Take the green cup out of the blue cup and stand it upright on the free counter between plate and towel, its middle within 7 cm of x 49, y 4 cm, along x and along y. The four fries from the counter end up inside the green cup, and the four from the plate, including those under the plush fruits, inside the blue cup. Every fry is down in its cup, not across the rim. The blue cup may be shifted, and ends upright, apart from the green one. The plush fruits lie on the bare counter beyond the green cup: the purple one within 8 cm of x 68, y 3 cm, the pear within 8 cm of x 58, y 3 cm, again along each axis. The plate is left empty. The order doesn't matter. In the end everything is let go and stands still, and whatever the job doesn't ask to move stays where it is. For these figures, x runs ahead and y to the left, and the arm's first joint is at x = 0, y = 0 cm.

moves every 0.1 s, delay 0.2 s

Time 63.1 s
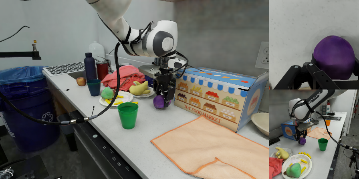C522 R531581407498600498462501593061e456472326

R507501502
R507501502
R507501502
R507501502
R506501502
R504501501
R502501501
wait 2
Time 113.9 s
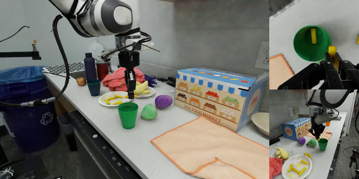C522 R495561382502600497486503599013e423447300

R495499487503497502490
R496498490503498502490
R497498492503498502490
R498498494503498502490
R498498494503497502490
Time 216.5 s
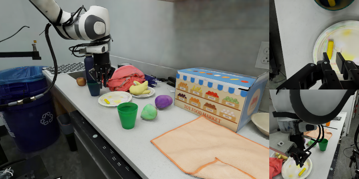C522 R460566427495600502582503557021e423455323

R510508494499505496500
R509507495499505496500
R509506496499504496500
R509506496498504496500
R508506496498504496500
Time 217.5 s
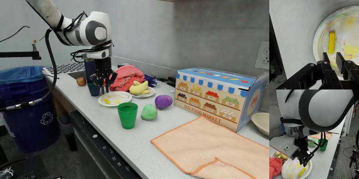C522 R463571423497600500586502551021e424455322

R505499502499502497500
R505499502499502497500
R505499502499502497500
R504499503
R503499503
R502499503
R503499503
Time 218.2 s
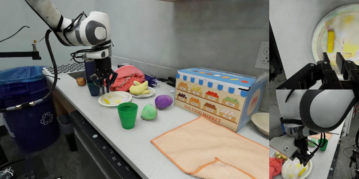C522 R464571423499600500587501550021e424455322

R503499503
R502499503
R502499503
R502499503
R502499503
R502499503
R502499503
R501500503
R501501502
R500502501
R500502501
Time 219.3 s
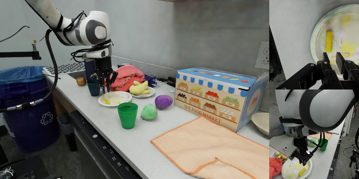C522 R464571423500600500587500550021e424455323

R500502501
R500502501
R500502500
R500502500
R500502500
R500502500
R499511504500500500508
R498519507500499500508
R497526510500499500507
R497529511
R498527509
R499523507
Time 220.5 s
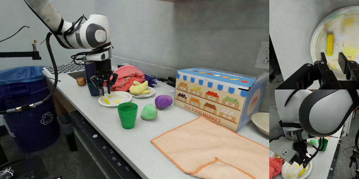C522 R463576424500600499586500550030e424456325

R500518505
R500515505
R499510504
R499506504
R499503503
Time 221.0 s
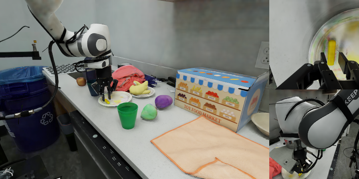C522 R463583425501600499586500551030e425459329

R500503504
R502505505
R504507506
R505508507
R506507507
R507505507
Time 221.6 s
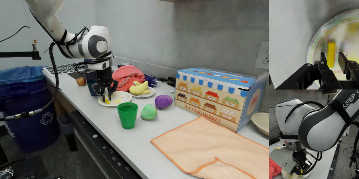C522 R464584426501600499586500551030e425460330

R506504505
R504503504
R503502503
R502502503
R501501502
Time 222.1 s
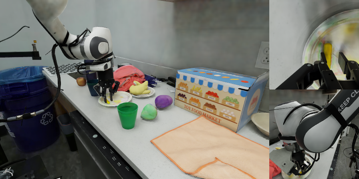C522 R465585427501600499587499550030e426461332

R501502502
R501502502
R501502502
R501502502
R501502502
R501502501
R500501502
R498501502
R497500502
R497500502
R497500502
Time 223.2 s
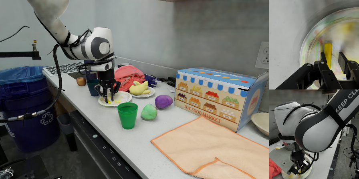C522 R467586427502600499587499550030e426461332

R497500501501499502471
R497500501501499502471
R496500501501499502473
R496500501501499502483
R496500502501499502488
R496500502501499502488
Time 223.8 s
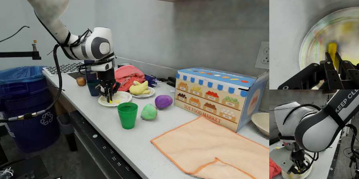C522 R467586427502600499587499549013e426461332

R496500502501499502488
R496500501
R496500501
R496500501
R496500501
R497479501
R498458501
R495438501
R492426500
R484433504500494502490
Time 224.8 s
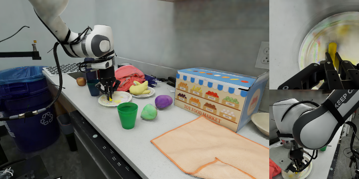C522 R467581429501600501587499550013e426461331

R478445509501490504490
R472465515503483506490
R469480519504479507490
R468491523504477508490
R468496525504477508490
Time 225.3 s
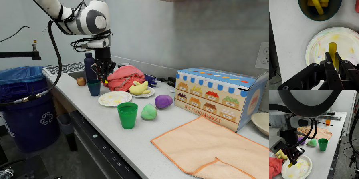C522 R459559436496600506579500562013e424457325

R477500520503483506490
R480501519502484505490
R482502517502485505490
R483501516502485505490
R487500511501489504490
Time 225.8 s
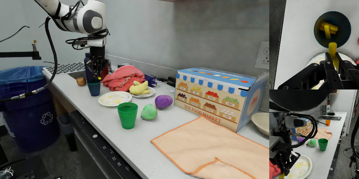C522 R449558445487599511561500579013e424458328

R489501509500491504490
R490501507500493503490
R491501507500494503490
R491502506499495503490
R492502505499495503490
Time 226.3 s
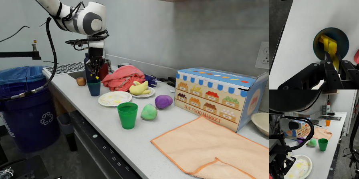C522 R445559450482598512552499586013e425460331

R492502504499496502490
R492502504499496502490
R493501503499497502490
R496500501499497502490
R498500499
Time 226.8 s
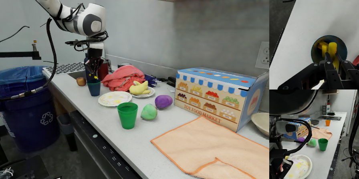C522 R442559452480597513547498588013e425462333

R499500497
R499500497
R498500496
R498500496
R498500496
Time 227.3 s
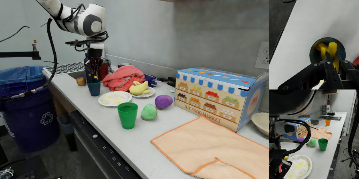C522 R442559453479597513546498589013e425462333

R498500496
R498500496
R499500497
hold
hold
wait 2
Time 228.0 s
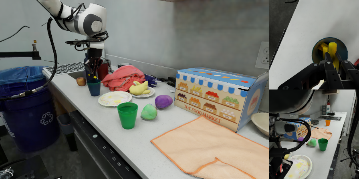C522 R442559452478597511546500589013e426462333

R500510499
R501519498
R501518499
R502521499
R501520500
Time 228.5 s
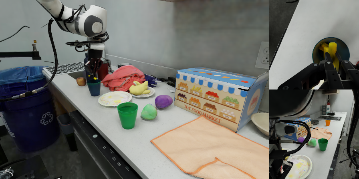C522 R442562452478597510545501589013e426463334

R501519500
R501514500
R500512499
R500510499
R500511499
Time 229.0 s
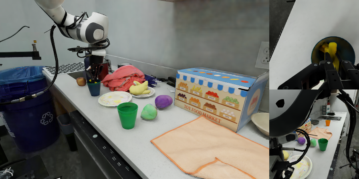C522 R442568452477597509545502589013e427465336

R500511499
R500512499
R500512498
R500509498
R500506498
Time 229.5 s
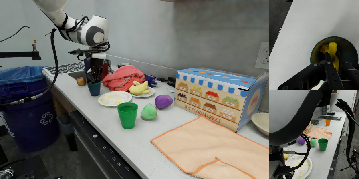C522 R442572452477597509545502589013e427466337

R500503499
hold
R500501498
R500500498
R500500498
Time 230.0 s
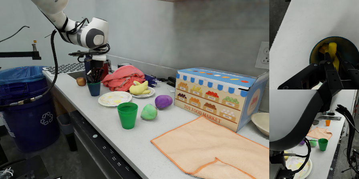C522 R442573452478597510545501589013e427466338

R500499497
R499499497
R499498497
R499498497
R499498497
R499498497
R499498497500501499514
R499498497500501499509
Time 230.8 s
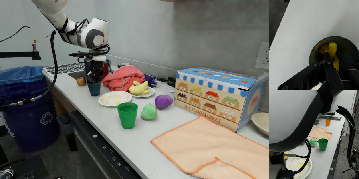C522 R442574452478597511546501589013e427466338

R499497497500501499509
R499498498500501499508
R499498498
R499498498
R500498498
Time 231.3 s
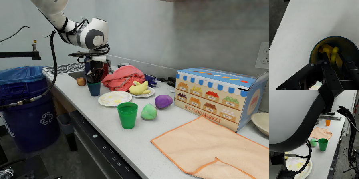C522 R442574452478597511546500589022e427466337

R500498498
R499498498
R500498498
R500499498
R500483498
R500467499
R500453498
R500445496
R512449484
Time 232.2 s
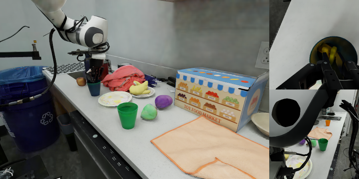C522 R442569452478597512545499589022e427464336

R524457473497502500500
R529471470497502500500
R527484471497501500500
R519492475
R512497480
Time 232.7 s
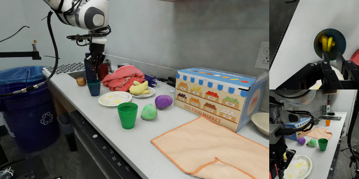C522 R448552447479597513546498589022e426459328

R508497483
R507497485
R508496486
R508495486
R508495486
